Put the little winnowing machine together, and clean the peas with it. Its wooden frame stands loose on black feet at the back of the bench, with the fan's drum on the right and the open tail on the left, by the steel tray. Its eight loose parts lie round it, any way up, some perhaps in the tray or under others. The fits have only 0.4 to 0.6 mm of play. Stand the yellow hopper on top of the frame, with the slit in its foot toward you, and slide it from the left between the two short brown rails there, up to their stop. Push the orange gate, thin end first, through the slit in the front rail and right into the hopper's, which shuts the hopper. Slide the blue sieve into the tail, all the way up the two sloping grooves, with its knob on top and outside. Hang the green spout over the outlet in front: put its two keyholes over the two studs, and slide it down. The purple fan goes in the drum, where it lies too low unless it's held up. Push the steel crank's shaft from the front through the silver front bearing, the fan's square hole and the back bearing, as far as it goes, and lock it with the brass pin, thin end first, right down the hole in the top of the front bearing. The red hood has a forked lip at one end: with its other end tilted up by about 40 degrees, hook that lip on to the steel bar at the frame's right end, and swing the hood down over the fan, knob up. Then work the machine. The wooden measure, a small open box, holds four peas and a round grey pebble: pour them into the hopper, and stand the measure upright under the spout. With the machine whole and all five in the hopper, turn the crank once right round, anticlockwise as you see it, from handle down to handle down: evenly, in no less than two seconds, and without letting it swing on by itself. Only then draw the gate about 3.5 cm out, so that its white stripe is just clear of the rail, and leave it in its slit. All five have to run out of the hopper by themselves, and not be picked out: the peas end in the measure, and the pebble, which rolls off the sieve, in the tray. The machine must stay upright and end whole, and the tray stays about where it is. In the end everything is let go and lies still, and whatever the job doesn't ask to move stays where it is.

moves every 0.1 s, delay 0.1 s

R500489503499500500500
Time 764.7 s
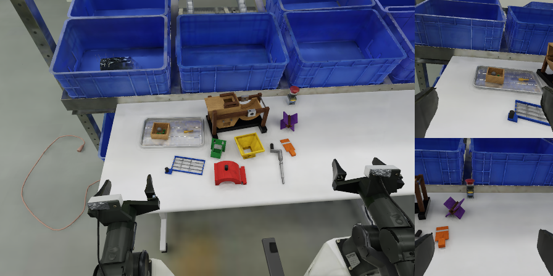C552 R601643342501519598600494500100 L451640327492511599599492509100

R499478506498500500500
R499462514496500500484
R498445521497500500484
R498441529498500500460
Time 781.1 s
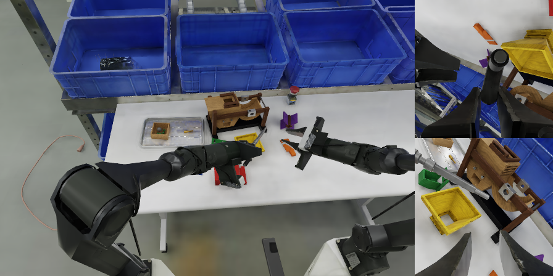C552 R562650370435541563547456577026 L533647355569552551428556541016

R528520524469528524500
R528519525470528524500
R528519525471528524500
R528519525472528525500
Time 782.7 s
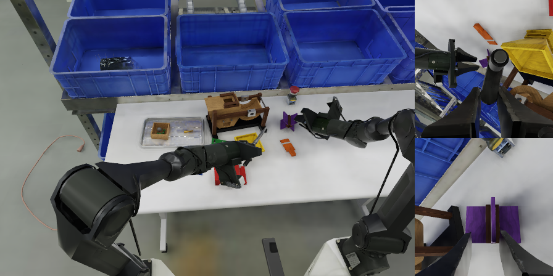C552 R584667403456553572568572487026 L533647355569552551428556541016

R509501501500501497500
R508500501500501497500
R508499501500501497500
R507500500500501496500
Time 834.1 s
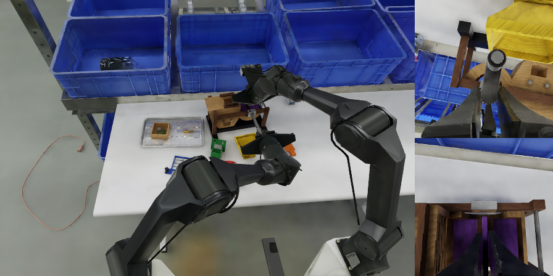C552 R537653412487584552597500523004 L545657378494547588404520483015

L494501500
L495500500
L495500500
L495500500
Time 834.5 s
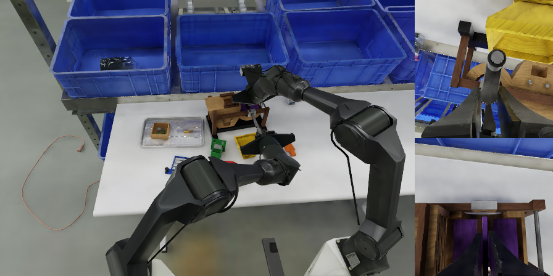C552 R537653412487584552597500523004 L545657378495547588404521483015

L496500500
L496501501
L496501500
L496500500
L497500500
L497500501
L497500501
L497500501
L497500500
L497500500
L497500500
L497500500
L498500500
L498500500
hold
R499499501 L500501501
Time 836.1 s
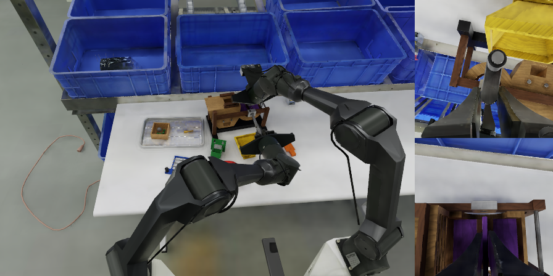C552 R537653412487584552597500523004 L545657378495547588404521483015

R498499502 L502502501500498500490
R498499501 L502501501
R498499501 L502501501
R498499501 L502502501
R499499501 L502502501
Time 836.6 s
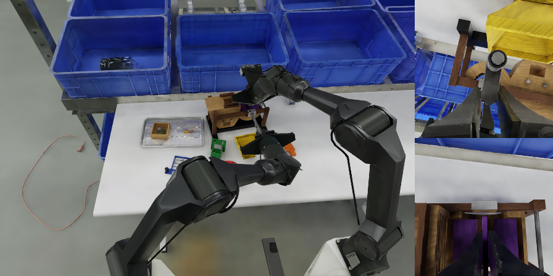C552 R537653412487584552597500523004 L545657378494547588404522481015

R499499501 L502502501
R499499501 L502502501
L502501501
L501501501
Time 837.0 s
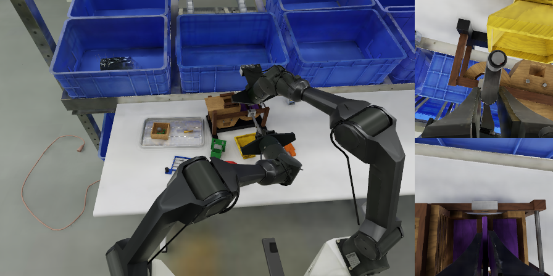C552 R537653412487584552597500523004 L545657378493547588404522481015

hold
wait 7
R500499501 L502501500501500502490
R501499502500500499496 L503501501502500504490
R501499502 L503501501502500504490
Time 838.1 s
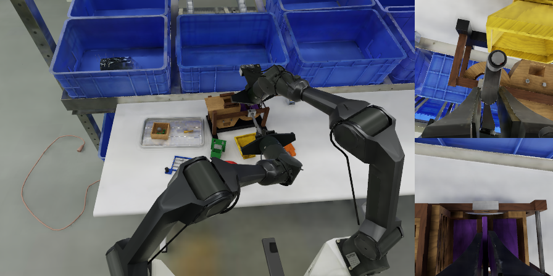C552 R537653412488585552597500523004 L545657378492547588404521480015

R501499502 L502501500
R501499502
R501499501 L502500500
R501499501 L502499500
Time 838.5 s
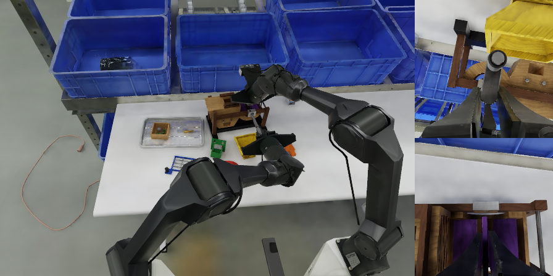C552 R537653413488585551597500523004 L545658378490546588404518480015

R501499501
R501499501
R501499501
R501499501
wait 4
R502499501 L502499500
R503499502 L503498500
R503499501 L503498500
R502500501 L503499500
R502499501 L503498500
R503499501 L503498500
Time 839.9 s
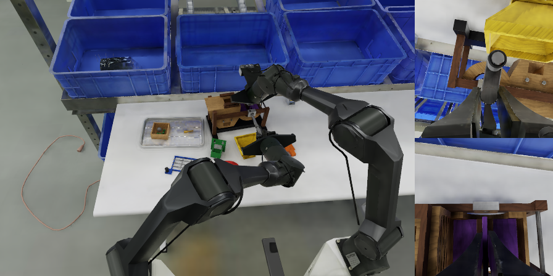C552 R537653413488585552597500523004 L545658378490545589404518480015

R503500501 L503498500
R502500501 L503498500
R502500501 L503498500
R502500501 L503498500
R502500501 L503498500
R502500501 L503498500
R502500501 L503498500
R502499501 L502498500
L502498500
L502498500
L502498500
R502499501500501501496 L503498500
R502498502 L504498500500502499490
R502498501 L504498500
R502499501 L503498499
R501498501 L503498499
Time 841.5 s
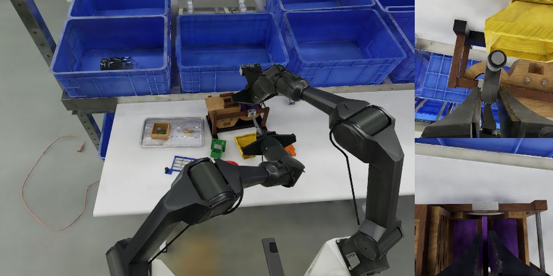C552 R537653413487585551597501523004 L545658378490545589404517480015

R501499501 L503498500
R501499501 L503498500
R501499501 L503499500
L503499499
L502499499
L502499499
L503499499
L502499500
L502499500
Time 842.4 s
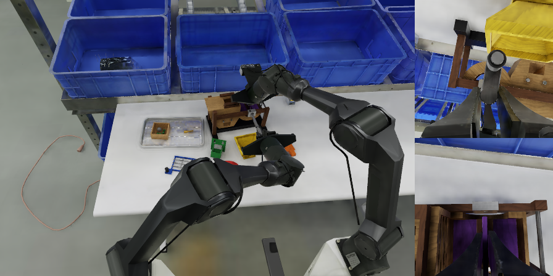C552 R537653413487585551597501523004 L545658378490545589404518480015

L502499499
L502500499
L502499500
hold
hold
L501500500
L500501501
L500501502
L500501502
L500500503
L500501503
L499500504
L499501505
L499500506
L499500507
L499500507
L499500507
L499500507
L499500507
L499500507
L499500507
L499500507
L499500507
L499500506
L499500507
L499500507
L499500506
L499500506
L500500503
L501500500
L501500499
L501500498
hold
L501500499
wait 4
R501500499 L502499500
R501501499500501499496 L502498500501501501490
R501501499 L502498500
L502498500
R502501499 L502498500
R502501499 L502498499
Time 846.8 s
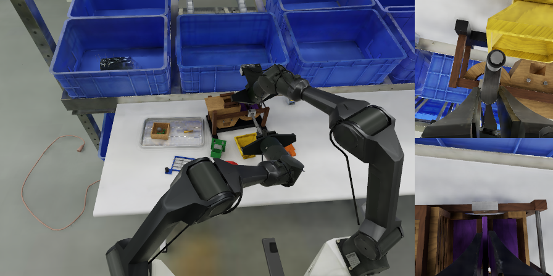C552 R537653413487585551598502522004 L546658378491546589404518481015

R502501499 L502498499
R502501499 L502499500
R502501499 L501499500
hold
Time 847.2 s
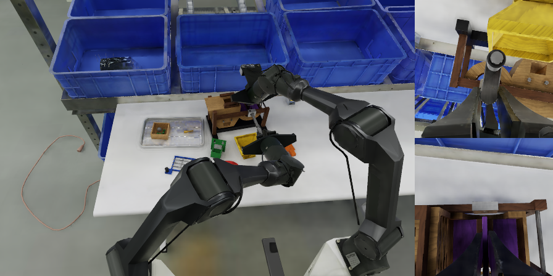C552 R537653413487585552598501522004 L546658378491545589403518481015

hold
R502501500
hold
hold
L500498501
L500498501
L500498502
L500498503
L499499503
L499498504
L499498505
L499499506
L498498507
L498498507
L498498506
L498498506
L498498506
L498498506
L498498506
L498498506
L498498506
L498498506
L498498506
L498498506
L498498506
L498498506
L499499503
L500499500
L500499499
L501499498
L501499499
hold
hold
hold
hold
hold
L499498500
L499498500
L499498501
L499498502
L498498502
L498498503
L498498504
L498498505
L498498506
L498498506
L498498506
L498498506
L498498506
L498498506
L498498506
L498498506
L497498506
L498498506
L498498506
L498498506
L498498506
L497498506
L498498506
L499499503
L500499500
L500499499
L500499498
hold
L500499499
hold
hold
hold
hold
L499498500
L498498500
L498498501
L497498502
L498498502
L497498503
L497498504
L497498505
L497498505
L497498506
L497498506
L497498506
L497498506
L497498506
L497498506
L497498506
L497498506
L497498506
L497498506
L497498506
L497498506
L497498506
L497498506
L498499502
L500499499
L500499498
L500499497
L500499498
L499499499
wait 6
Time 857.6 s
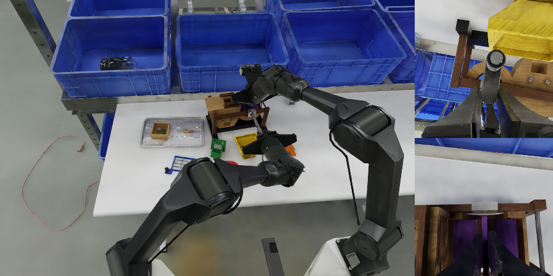C552 R537653413488585552598501522004 L546658378491545589403517482015

hold
R500499500501500501496
R501498500 L500499499
R501498500
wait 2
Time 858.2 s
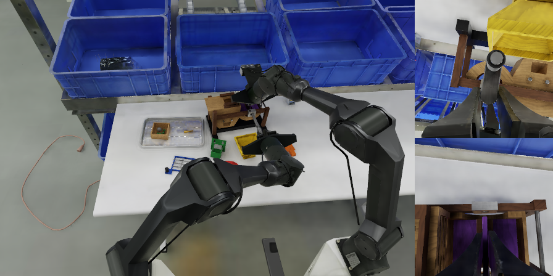C552 R537653413487584552598501522004 L546657378491545589403517482015

hold
L499499500
L498498501
L497499502
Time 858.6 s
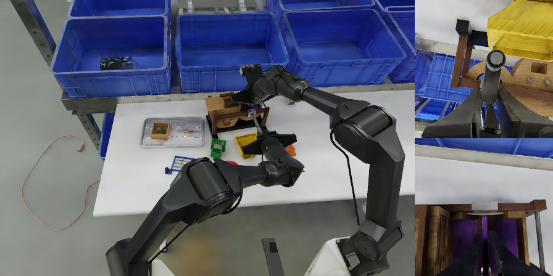C552 R537653413487584552598501522004 L546657378491545589403517482015

L498499502
L498499502
L498499503
L498499504
L498499505
L498498505
L497499506
L497498506
L498499506
L498499506
L498498506
L498498506
L498499506
L498499506
L498499506
L498499505
L498499505
L498499505
L498499505
L498499505
L499500502
L501500499
L501500498
L501500497
L501500498
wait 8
R501501500 L500500499
R501502499 L499500499501500501490
hold
hold
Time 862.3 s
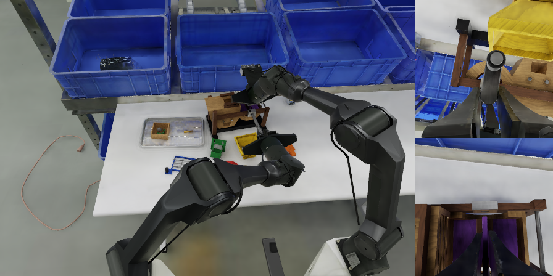C552 R537653412487584552598501522004 L546657378491545589403518481015

hold
hold
L499501501
L498501502502500501490
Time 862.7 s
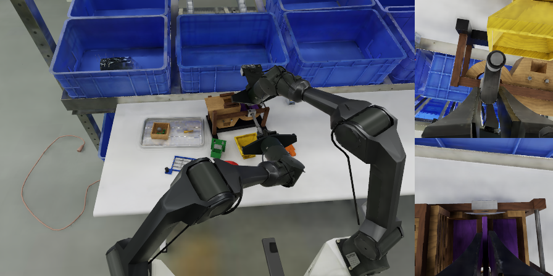C552 R537653412487584553598502522004 L546657378491545589403517482015

L499501502
L499501503
L499500504
L498500504
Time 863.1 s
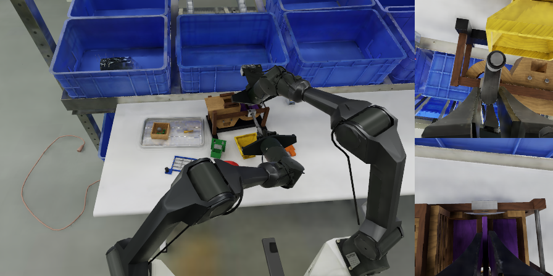C552 R537653412487584553598502522004 L546657378491544590403517482015

L498500505
L498500506
L498500507
L498500508
L498500507
L498500507
L498500507
L498500507
L498500507
L498500507
L498500506
L498500506
L498500506
L498499506
L498500506
L498500506
L498500506
L499500503
L500500500
L500500499
L500500498
hold
L500500499
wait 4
L501500496
L502500493
L502500490
L502500487
L502500485
L504500483
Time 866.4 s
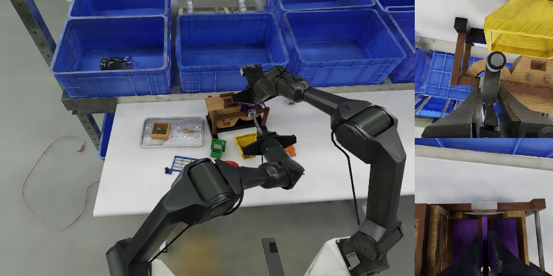C552 R537653412487584553598502522004 L546657378490542590403516482015

L505501480
L505502479
L506505478498500498490
L506506478497500498490
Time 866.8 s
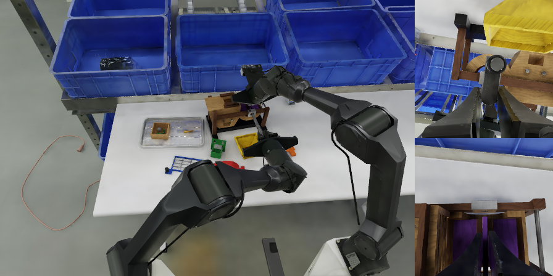C552 R537653412487584553598502522004 L546655375489540591403515482015

L506507481497500498490
L505507484497501498490
L505508487497501498490
L505509487496501498490
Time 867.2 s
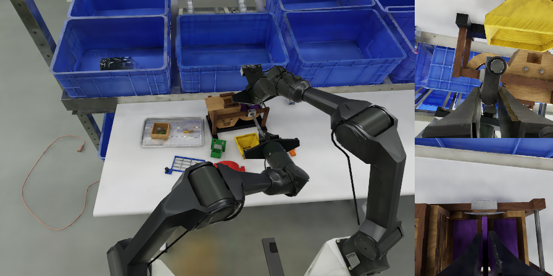C552 R537653412487584553598502522004 L546655373489540591403516482015

L505509488496501498490
L505509488496501499490
L504509490497500499490
L500512495497499500490
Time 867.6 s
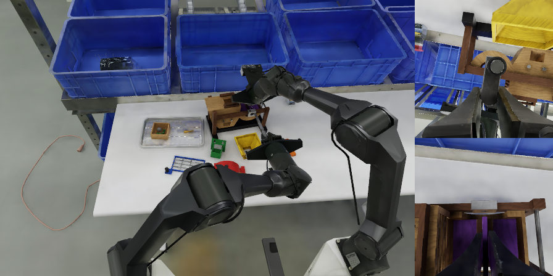C552 R537653412487584553598502522004 L548653371492539592403518484015

L496514499497498500490
L495513500497498501490
L496511500497499501490
L497509501
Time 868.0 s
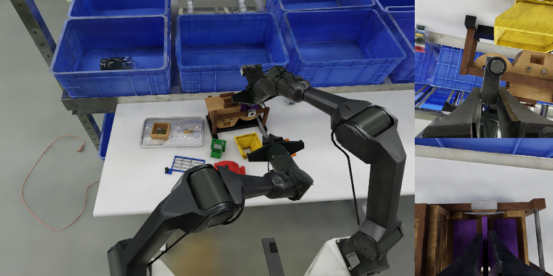C552 R537653412487584553598502522004 L548654370492541591403518483015

L498505501
L500503501
hold
hold
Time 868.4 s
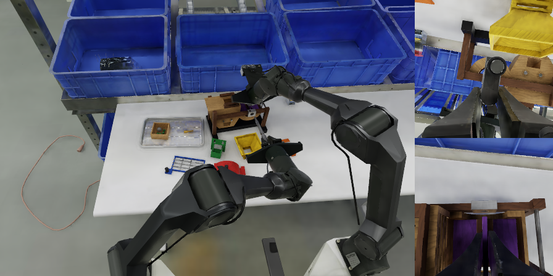C552 R537653412487584553598502522004 L548656370491542590403517482015

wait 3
R500501500
R500502500
R500503500
R500503500
R500504500
R500505500
R500505500
R500505500
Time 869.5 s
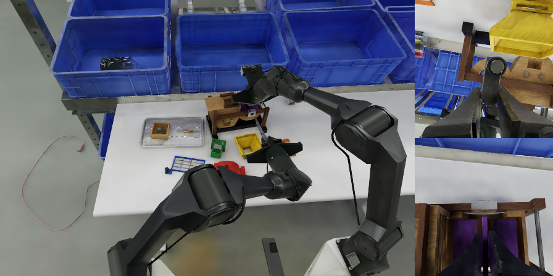C552 R537653412487584553598502522004 L548656370491542590403517483015

R500505500
R500505500
R500505500
R500504500
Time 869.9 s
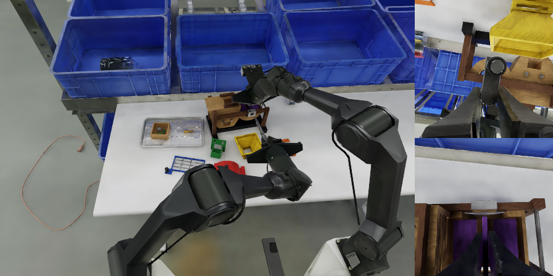C552 R537653412486584553598502522004 L548656370491542590403517483015

R500504500
R500504500
R500504500
R500503500
R500503500
R500503500
R500503500
R500503500
R500503500
R500502500
R500502500
R500502500
R500502500
R500502500
R500502500
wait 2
R500502500499500499515 L493496496497499496490
R500502500499500499515 L487492493494499492490
R500501500500500499511 L478488485489497483490
R499493503 L473483480485496475490
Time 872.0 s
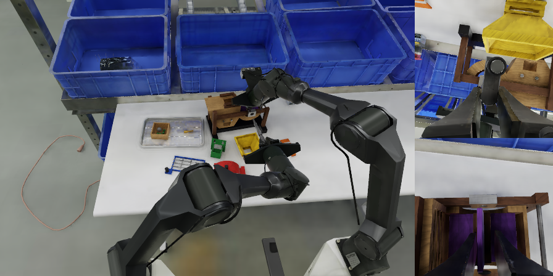C552 R537655412488585551598501522017 L545655368492546589404519482015

R499494503 L469480476482494468490
R499494503 L469478474482494465490
R501484496 L469478476485493467490
R504474489 L471478479488494470490
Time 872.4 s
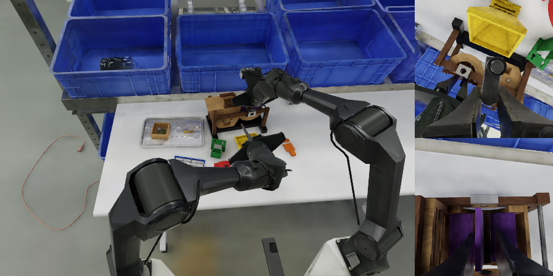C552 R537655411488585551597500522017 L533647361502560580415544470015

R499470477497502507500 L476482483491495475490
R493467468493503513500 L481485487493496478490
R478463456486505527506 L489491490495498483490
R467462445479507537506 L495494493496499487490
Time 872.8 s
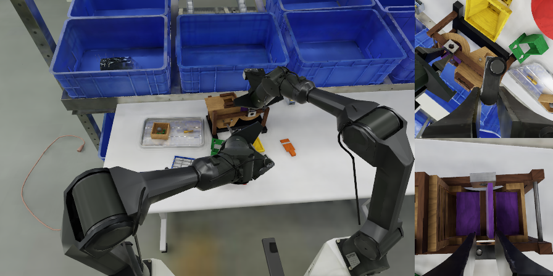C552 R538652403486588544598507519018 L521638357509564577431559459015

R466461441475509541506 L505500495497501491490
R470460444474510541500 L511503496497502493490
R477462449475510538500 L515506497497503494490
R481464453476510536500 L515506498497503494490
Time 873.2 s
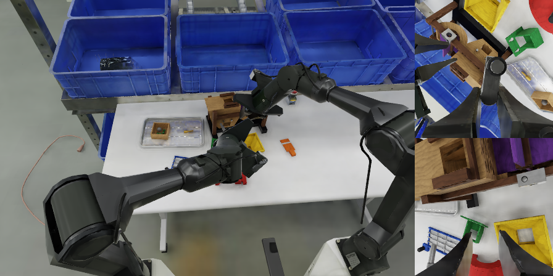C552 R530645385456587522589545500024 L517636356510563577435562457015

R485469460479509531500 L515506498497503494490
R488474466482508526500 L516506498497504494490
R489482479488507519500 L514505498498503496490
R489490489493506514500 L510505499499502498490
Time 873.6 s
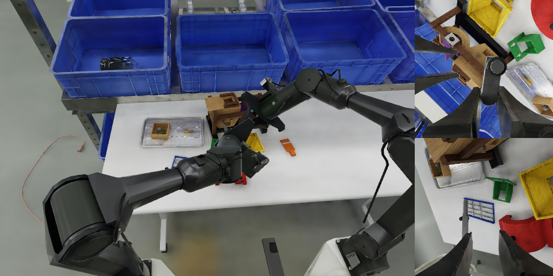C552 R527640372437577509574564479024 L519636356514564576436564457015

R487495495496504510500 L505504500
R484498498497502508500 L503502500
R485494499498501507500
R486492499499501507500
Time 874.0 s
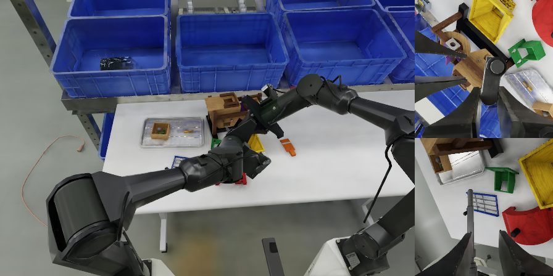C552 R526642369434574508571566474024 L520637356515565575437565457015

R489491500499501506500
R490491501499501506500
R490490501498502506500
R490490501498502506500
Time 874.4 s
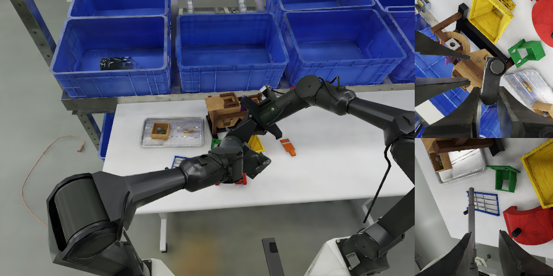C552 R525642369433574507571566474024 L520637356515565575437565457015

R491491501499501506500
R494492502499501504500
R496494502
R498497501
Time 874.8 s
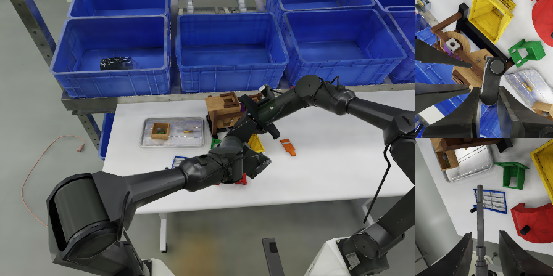C552 R523640369430571507567569473024 L520637356515565575437565457015

hold
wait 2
R501502504499499498500
R501503508499497496500
R498506507499497496500
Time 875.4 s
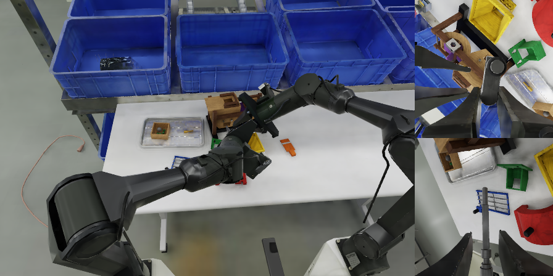C552 R523639371430571508567569472024 L520637356515564575437565457015

R497510503500498497500
R494514501
R490516499
R489516501
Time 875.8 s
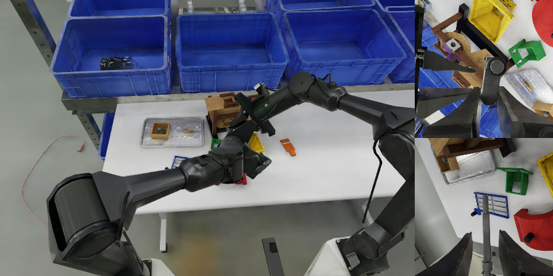C552 R520642372432573505569567473024 L520637356515564575437565457015

R490515501
R492511501
R494509500
R497505500
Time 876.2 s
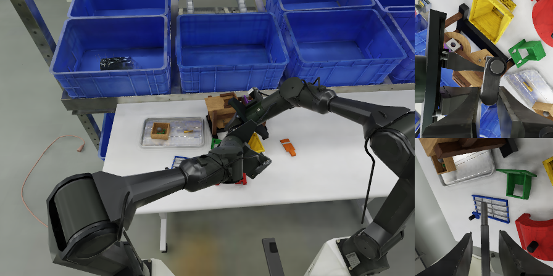C552 R517647372432573505569567473024 L520637356515564575437565457015

R500502500
hold
hold
R502500499
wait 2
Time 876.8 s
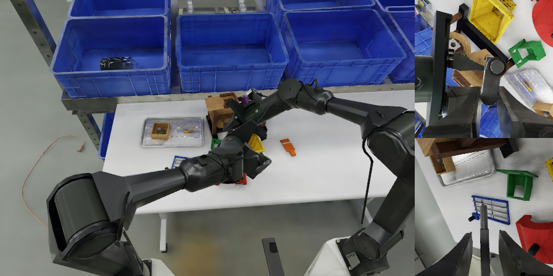C552 R516648372432573505569567473024 L520637356515564575437565457015

hold
hold
R501498500
R500498500
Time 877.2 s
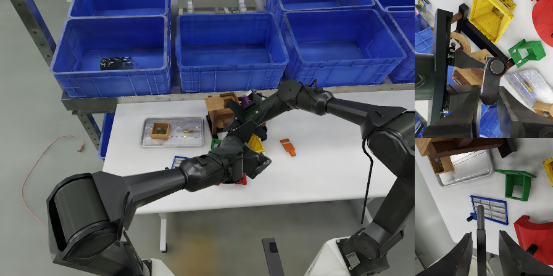C552 R516648372432573505570566473024 L520637356515564575437565457015

R500498500
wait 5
R502498501501499499500
R505496502
R504496502
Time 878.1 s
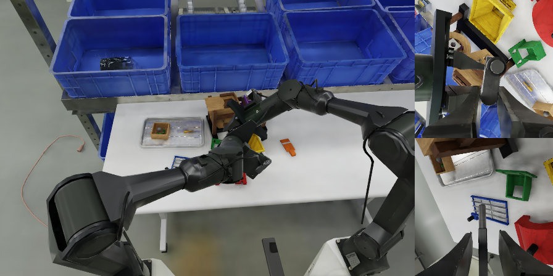C552 R516648372432573506570567474024 L520637356515564575437565457015

R504496502
R503497502
R503497502
R502498502
R502497501
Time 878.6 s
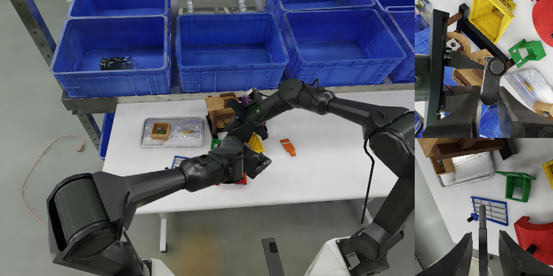C552 R517647373432573507570567475024 L520637356515564575437565457015

R502498501
hold
hold
hold
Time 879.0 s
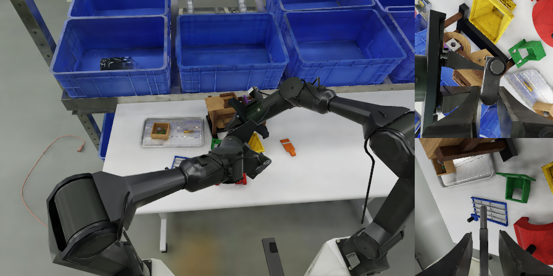C552 R517647373433574506570567475024 L520637356515564575437565457015

hold
R500500500500500499475
R500500500500500499475
R500500500500500499487
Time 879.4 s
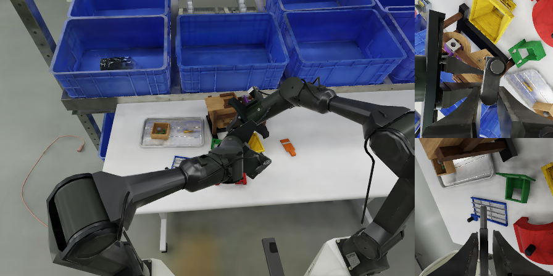C552 R518647373433574506570566475010 L520637356515564575437565457015

R500501499500500500492
R499502499500500500492
R499502499500500500492
R499502498
R500502498
R500501498
R500501498
R500501498
R499501499
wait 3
R508496500504502501493 L499500501500500500514
R516491500508504503493 L499500501500500500512
